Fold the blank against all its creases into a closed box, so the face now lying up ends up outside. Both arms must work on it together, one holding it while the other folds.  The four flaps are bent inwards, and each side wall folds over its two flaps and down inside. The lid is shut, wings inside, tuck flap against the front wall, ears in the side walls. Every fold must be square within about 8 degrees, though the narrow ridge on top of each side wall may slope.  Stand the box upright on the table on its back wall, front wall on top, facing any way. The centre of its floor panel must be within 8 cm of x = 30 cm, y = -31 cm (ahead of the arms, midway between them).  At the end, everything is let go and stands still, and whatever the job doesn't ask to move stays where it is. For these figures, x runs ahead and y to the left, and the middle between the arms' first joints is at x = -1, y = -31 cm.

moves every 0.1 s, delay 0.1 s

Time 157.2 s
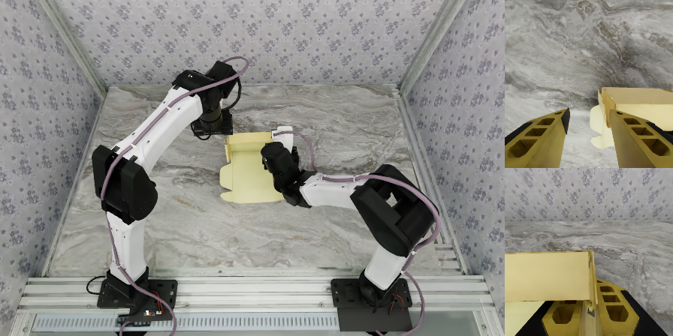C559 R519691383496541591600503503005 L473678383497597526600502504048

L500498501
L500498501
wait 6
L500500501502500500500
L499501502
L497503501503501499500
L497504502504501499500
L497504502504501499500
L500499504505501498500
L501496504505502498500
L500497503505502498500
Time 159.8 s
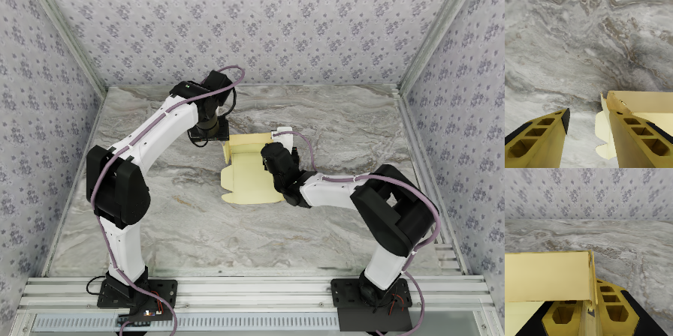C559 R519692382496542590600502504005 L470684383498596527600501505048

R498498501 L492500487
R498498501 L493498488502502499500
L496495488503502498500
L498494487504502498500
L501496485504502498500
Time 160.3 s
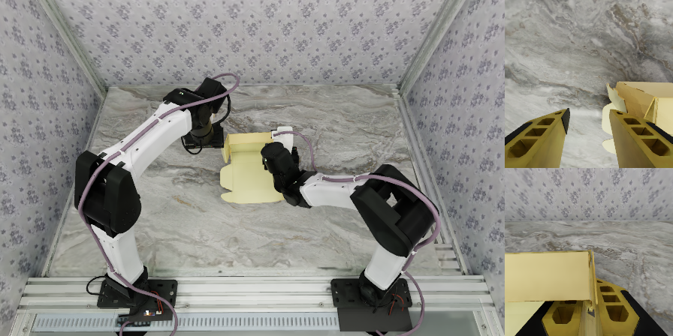C559 R519691383496542591600503503005 L466686377496597526600502505048

L504496485504502498500
L505497490504501498500
L509497492504501498500
L511498493503501498500
L512498492503501499500
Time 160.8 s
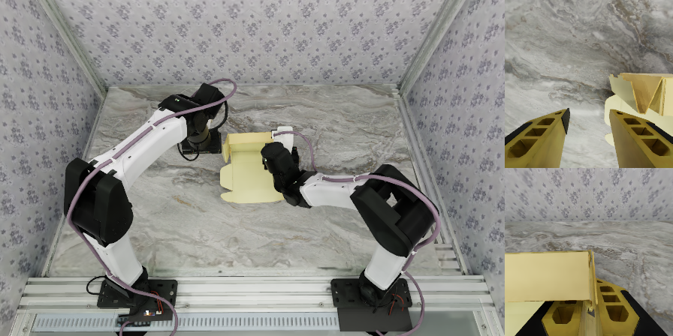C559 R519691383496542591600503503005 L465685373497596526600502504048

L509498493503500499500
L509498494503500499500
L508498495503499499500
L509498495503499499500
L509498496503500499500
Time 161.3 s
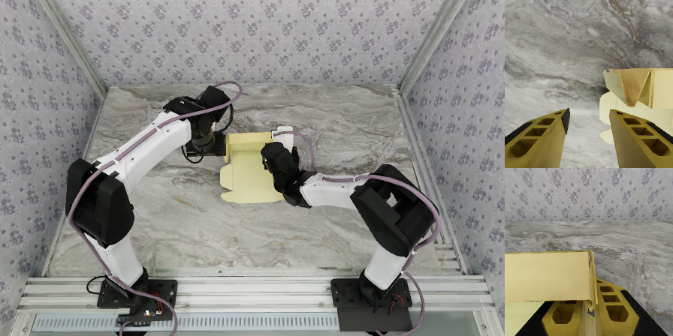C559 R519691383496541591600503503005 L469686371498596526600501503048

L506498497503500500500
L503498498503500500500
L502498499503499500500
L502498499503499500500
L502498499503500500500
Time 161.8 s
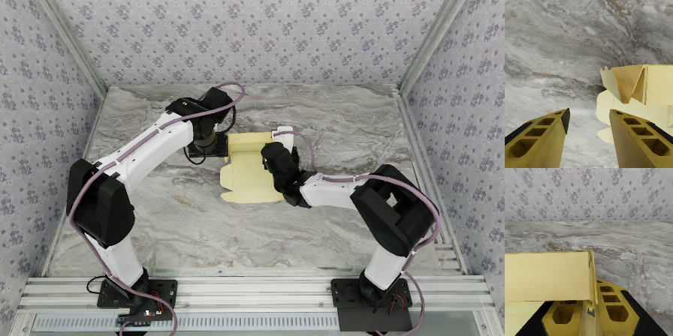C559 R519691383496541591600503503005 L470685371498596526600501503048

L502498499503500500500
L500497500503500500500
L499497501
L499498502
hold
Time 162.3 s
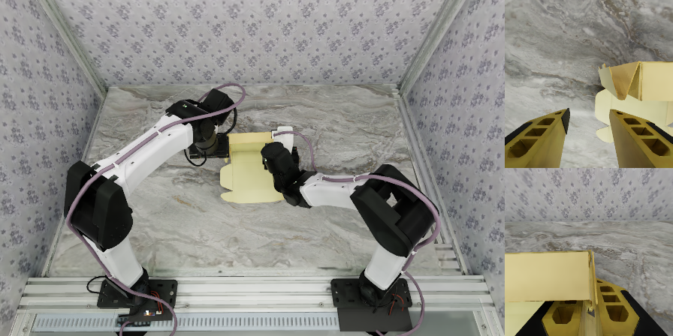C559 R519691383496541591600503503005 L471685370499596528600500503048

hold
hold
hold
hold
L498502500503506500511
L496504500507513498511
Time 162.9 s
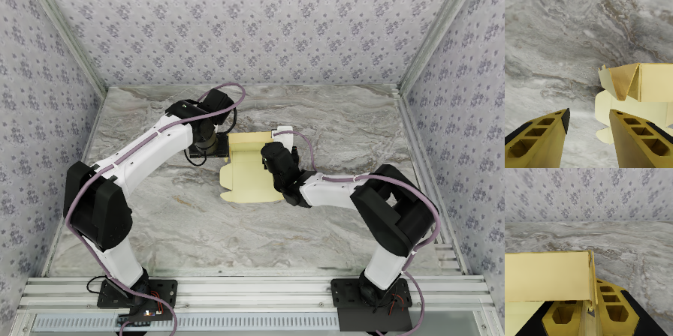C559 R519691383496541591600503503005 L471685371499596529600500503048

L495503501511519497506
L498498505514523496500
L501495511516524494500
L504496512516526493500
L506497512515527492500
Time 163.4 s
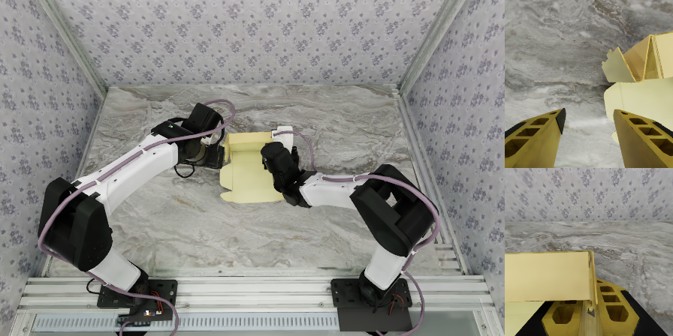C559 R519691383496541591600503503005 L467688368504592538599501486058

L507496511515528492500
L509494511516529492500
L509494510517529492500
L510493510517530492500
L510492511517530491500
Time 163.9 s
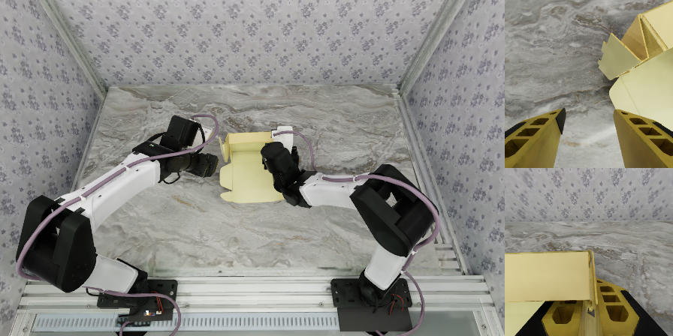C559 R519691383496541591600503503005 L463691368521585548591501459058

L513491513516530489500
L514491515514531487500
L516490515513532486500
L516493515512532486500
L517501511510533486500
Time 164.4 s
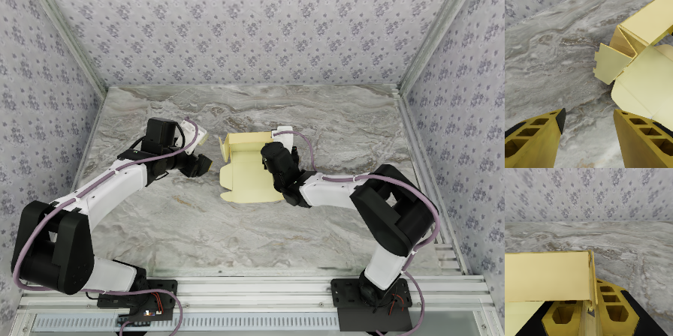C559 R519691383496541591600503503005 L462691372542575551577501436058

L517503510509533486500
L516500510510533485500
L515495511511533484500
L514489514513533484500
L514487514514533483500
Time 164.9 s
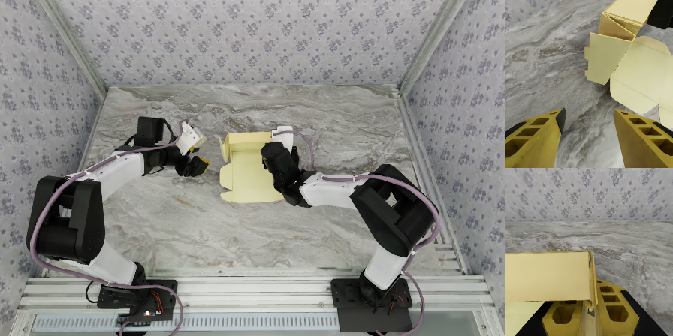C559 R519691383496541591600503503005 L463696375563567538554497416058

L513490510512533483500
L511495504509532483500
L519498498505528483500
L526498493502524484500
L528497490500519485500
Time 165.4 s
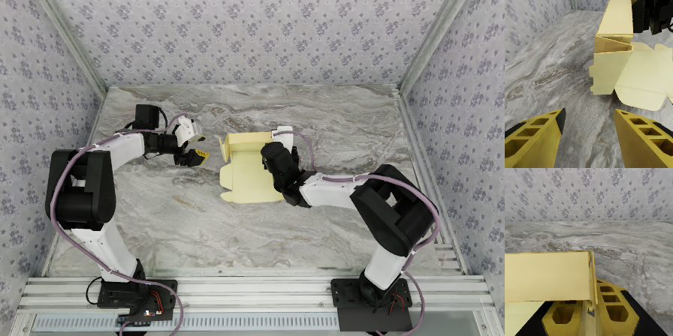C559 R519691383496541591600503503005 L465695382580555525526505404058

L527495491499514487500
L525495492498510489500
L522495494497507491500
L516496497497506491500
L514497498497505492500
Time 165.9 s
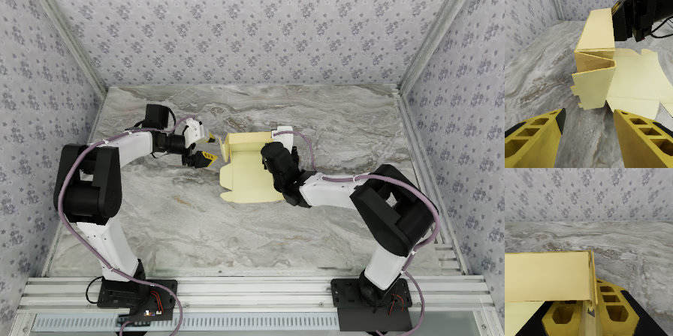C559 R519691383496541591600503503005 L472695380584551517516506402058

L514497498497504492500
L516498498497504492500
L517499497497504492500
L514500497497504493500
L510502496496504494500
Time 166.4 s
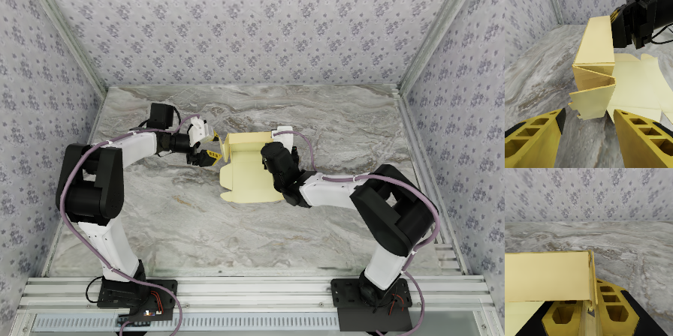C559 R519691383496541591600503503005 L476694381586549517515507401058

L507503495496504494500
L506504495496504494500
L506504495496504494500
L505504495496504494500
L505503495496504495500
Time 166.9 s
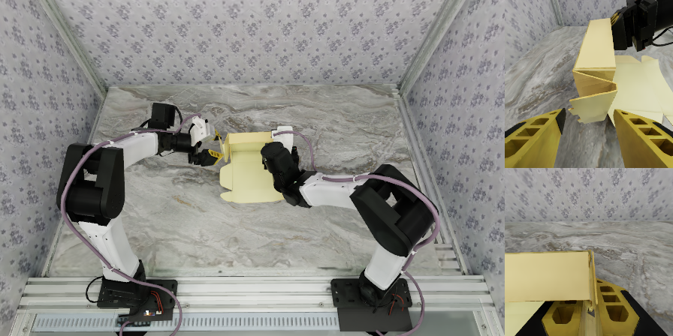C559 R519691383496541591600503503005 L477694381586548516515506401058

L505501495497503495500
L503498497498502496500
L502496498
L501498499
hold
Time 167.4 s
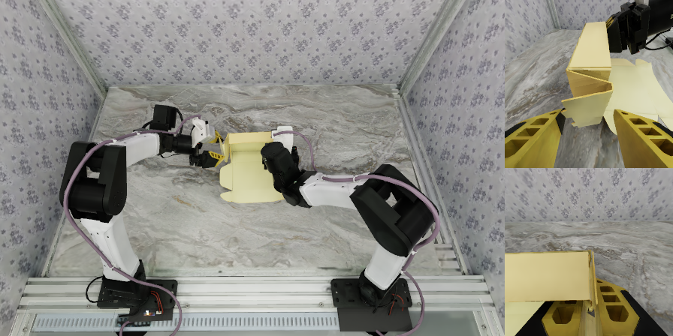C559 R519691383496541591600503503005 L478694380589545512513502401058

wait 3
L500501498
L500502495
L501502493501500500500
L501502490
L500499492
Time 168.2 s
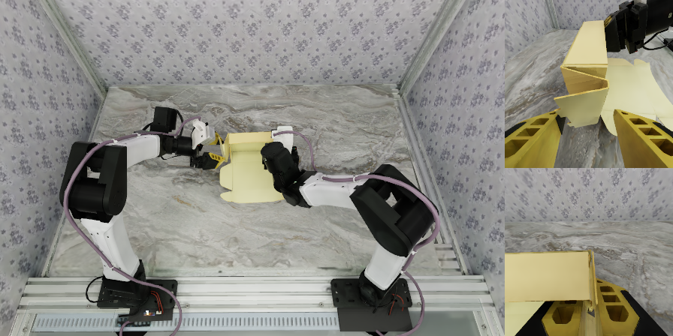C559 R519691383496541591600503503005 L479696378589544512512501401058

L498495493503500499500
L496492495504500499500
L494490495504499499500
L493488495504500499500
L493486494504500500500
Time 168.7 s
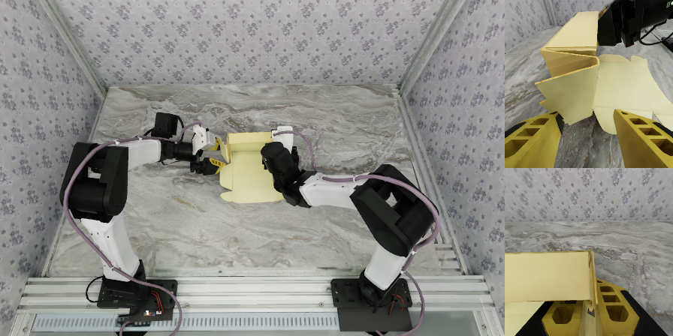C559 R519691383496541591600503503005 L479699375589544510512499401058

L492484493505500500500
L491485490505499500500
L492486487504499500500
L493487487504499500500
L495486491505499500500
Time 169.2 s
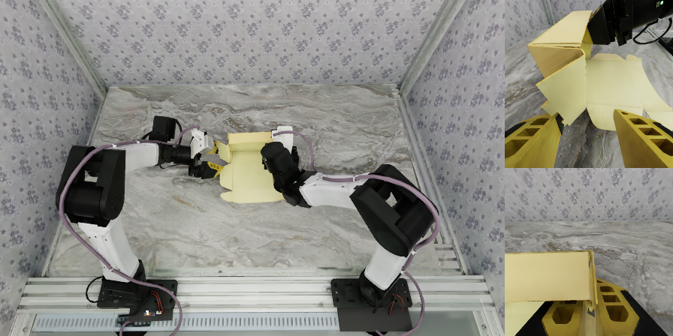C559 R519691383496541591600503503005 L478698372589544510512499401058

L496486493505498499500
L498486494505497499500
L499486493505496500500
L499485497505497500500
L498485501506497500500
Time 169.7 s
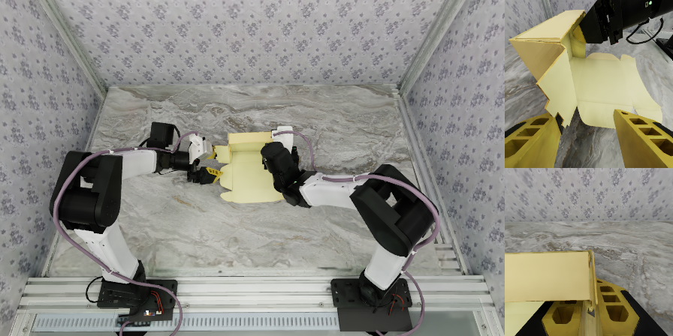C559 R519691383496541591600503503005 L477699368589544511514498401058

L499487503506498501500
L498489502505498501500
L498489501505498501500
L498489501505498501500
L498490502504498502500
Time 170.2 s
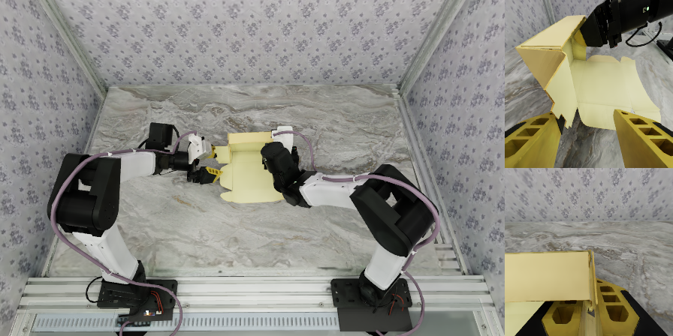C559 R519691383496541591600503503005 L477697368590542513515500401058

L499495503503498502500
L499500502
L499503501
L499503500
hold
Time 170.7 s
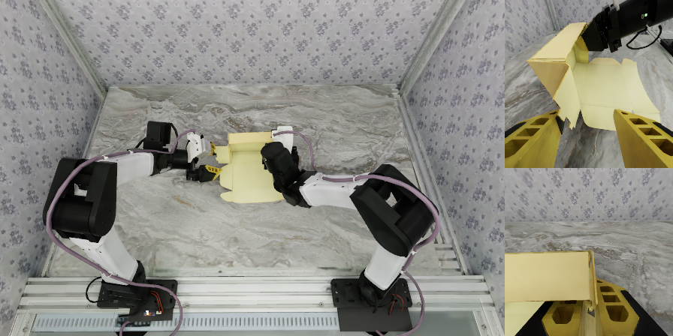C559 R519691383496541591600503503005 L477694369589543516516503401058

hold
hold
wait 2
L503499498499493499494
L506499496499485499494
L509498495499478499500
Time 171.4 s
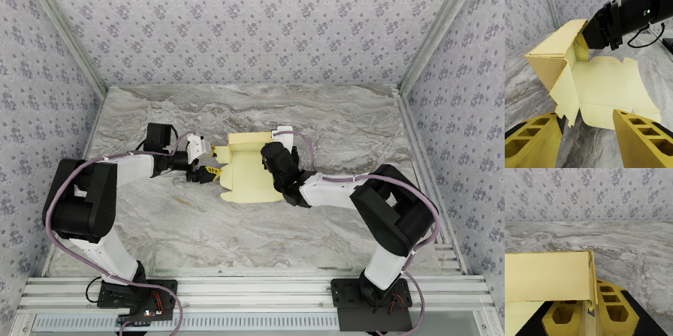C559 R519691383496541591600503503005 L477695368588544517518503402056

L509491503502473499500
L507488513504470498494
L504487519504468498494
L502488521504467498500
L501488520504466498500
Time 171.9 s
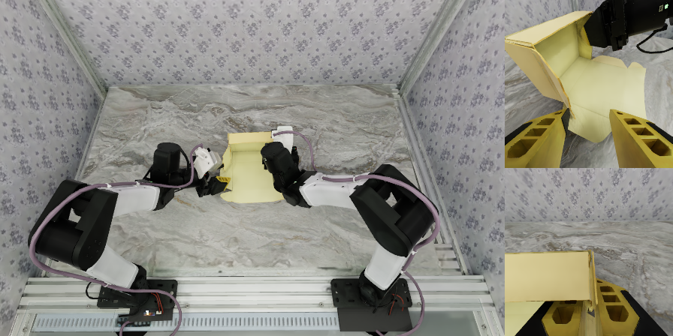C559 R519691383496541591600503503005 L481697361581546537542500409048

L500487519504465497495
L498487520505464497495
L497487521505464497500
L495487521505463497500
L494486520505463497500
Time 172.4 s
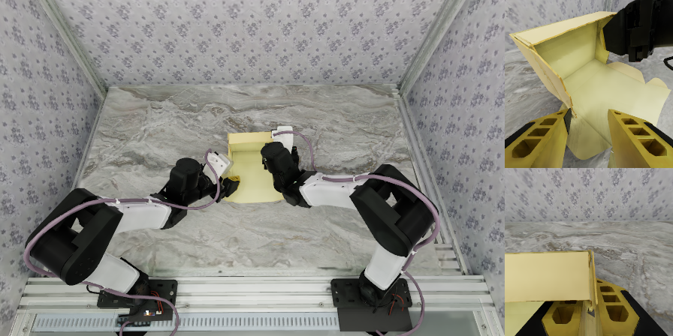C559 R519691383496541591600503503005 L486698362562547562571500429043

L493487519505463497500
L496486520505467497500
L499486521505471497500
L503489522504479498500
L503495519502485500500
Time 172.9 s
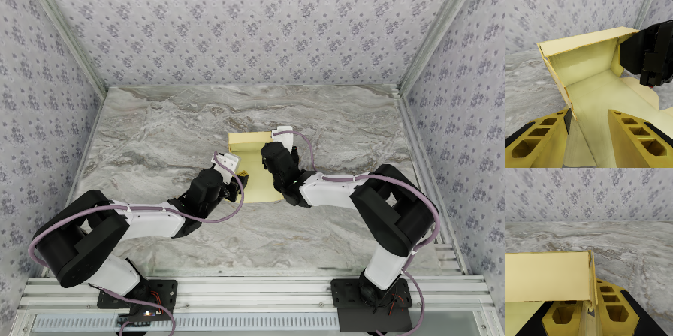C559 R519691383496541591600503503005 L489694364541544580589501454043

L500499515501489501500
L501500514500492501500
L503500513500494501500
L505501514500495502500
L505501515500496502500
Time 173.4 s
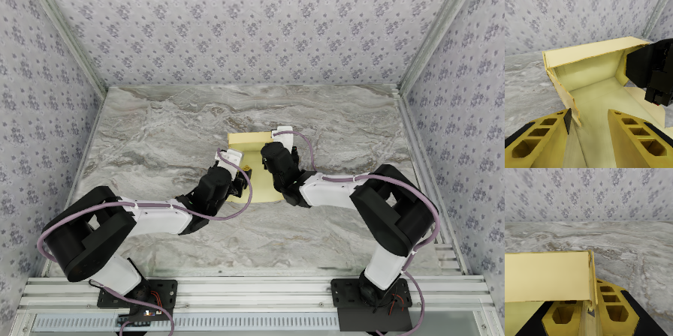C559 R519691383496541591600503503005 L490693367535543583592500461043

L505501515500496502500
L503501514500496501500
L502501512500496501500
L500502511500496501500
L500502510500496502500
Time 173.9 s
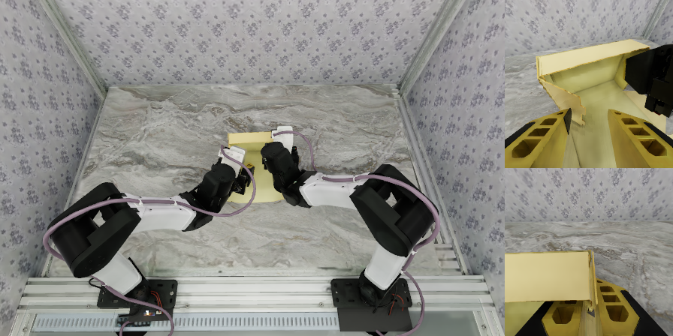C559 R519691383496541591600503503005 L492693368535543583592500461043

L500502510500496502500
L500502510501496501500
L499502508501497501500
L498501504
L499497503
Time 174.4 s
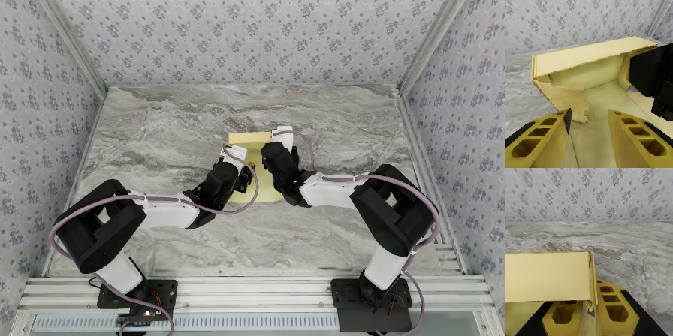C559 R519691383496541591600503503005 L493694370533544584593501463043

L500496503
L500497502
L500498501
hold
hold
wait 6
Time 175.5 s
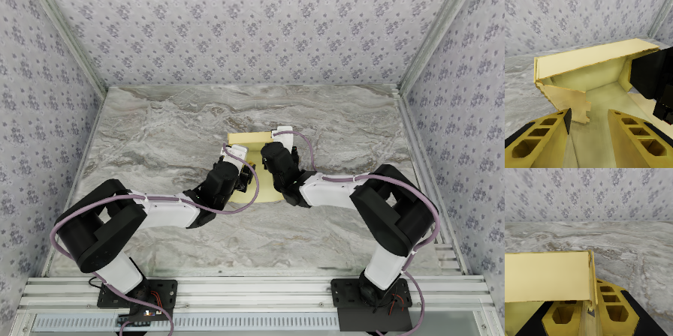C559 R519691383496541591600503503005 L492693370532543585593502464043

hold
hold
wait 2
L494499488500508501500
L487498477501515501500
L482498469501522501526
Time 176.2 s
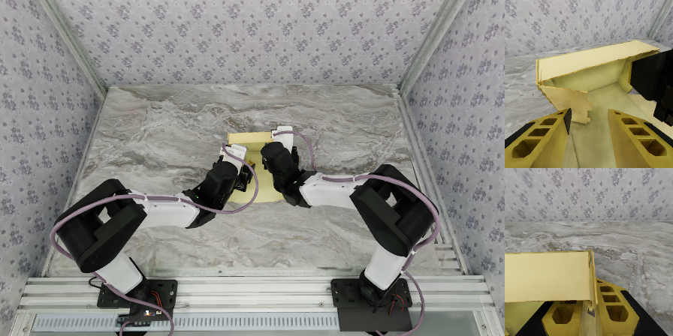C559 R519691383496541591600503503005 L491694370533543584593502463043

L484492467502527500526
L490490474504531498514
L493494477503533498500
L494500477503535498500
L496500475503536497500
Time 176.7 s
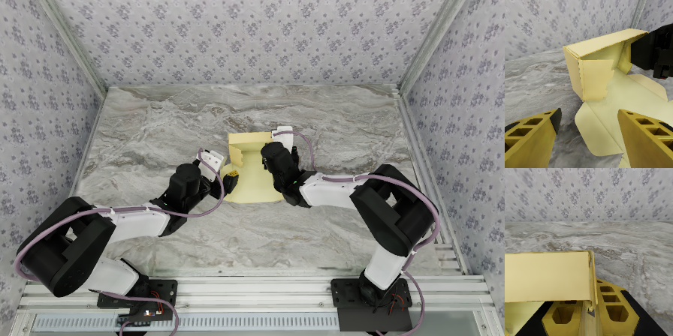C559 R519691383496541591600503503005 L480693365548542577584503446068

L498499473503537497500
L499497472504538496500
L498498470504539496500
L497501468502539497500
L504504471500532498500
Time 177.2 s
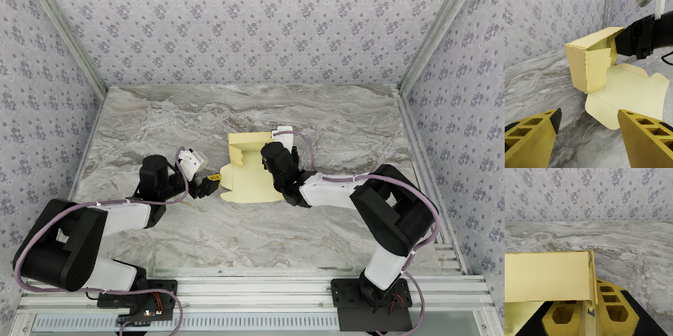C559 R519691383496541591600503503005 L471693363571538559562504422068

L505504472498530498500
L504505472497528497500
L498507474496526497500
L500507475495521497500
L503507474494519497500
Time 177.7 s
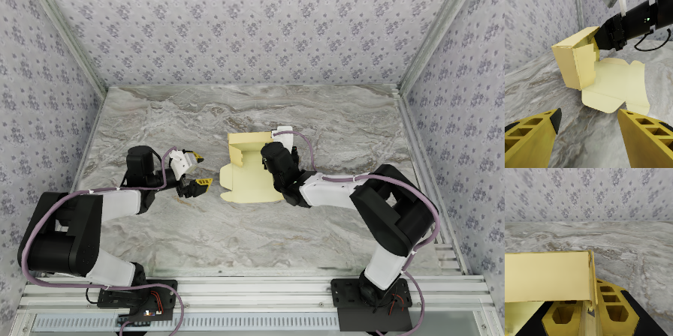C559 R519691383496541591600503503005 L467693361584537541541509409068

L503506474494518496500
L500505476493518496500
L498505477493517496500
L498504475492517495500
L502503474492515494500
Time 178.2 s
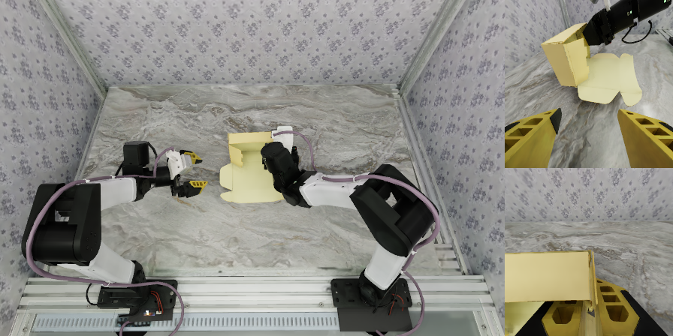C559 R519691383496541591600503503005 L465695360588538530527511404068

L505502474491511494500
L507500474491509493500
L507498478491507493500
L506497480491506493500
L506496482491505493500
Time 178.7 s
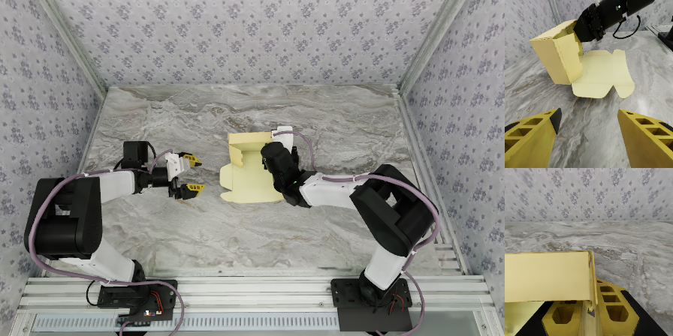C559 R519691383496541591600503503005 L464696358589539523520512403068

L505497484492504494500
L504497488493503495500
L503498491495502497500
L502499494496501498500
L501500497
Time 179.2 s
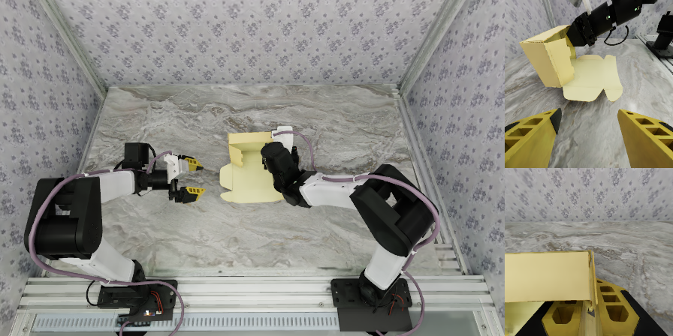C559 R519691383496541591600503503005 L465695354592535518517505402068

hold
hold
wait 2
L505506501498506499500
L510513501496511498500
L514519501494516496500
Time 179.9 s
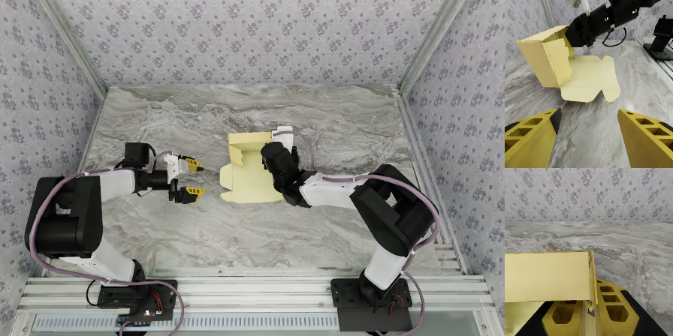C559 R519691383496541591600503503005 L466696355593534515515502401068

L517522495493518496500
L514529491494515496500
L511536489496510497500
L506528487497506498500
L507515491498503498500
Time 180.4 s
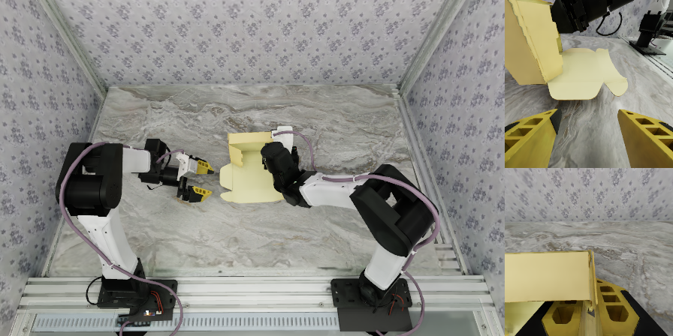C559 R519691383496541591600503503005 L470705357595532498499496400068

L508504495
L514502496
L518503496
L520502497
L520499501
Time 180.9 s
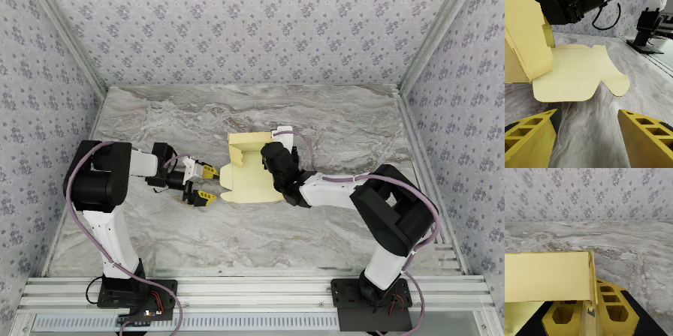C559 R519691383496541591600503503005 L475710354595531494495493400068

L514490504
L508482503503499500500
L504476503504499500500
L503475501504499500500
L505478499
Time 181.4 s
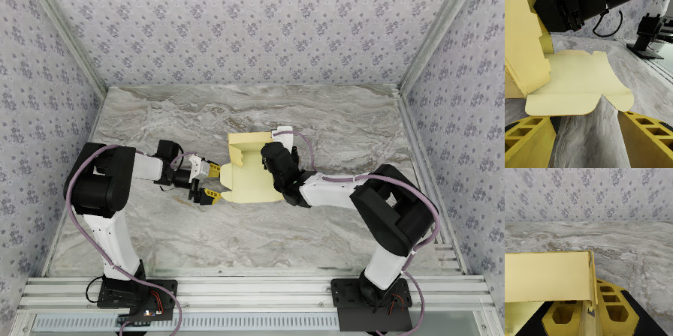C559 R519691383496541591600503503005 L479706355595530494496493400068

L508481498
L509486498
L510491498
L508495499
L508497500
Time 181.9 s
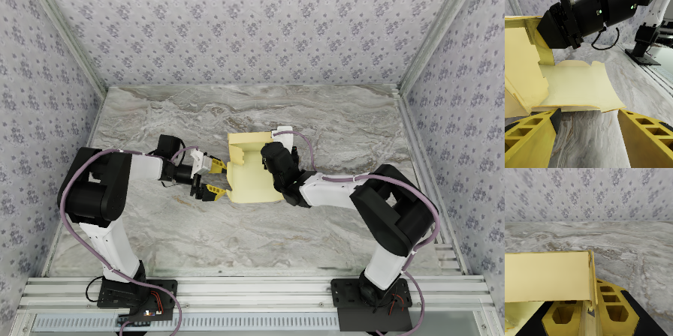C559 R519691383496541591600503503005 L482701355595529493495492400068

L508496501503499502500
L507496501504499502500
L505497501504498502500
L502498502504498502500
L501499502504498502500
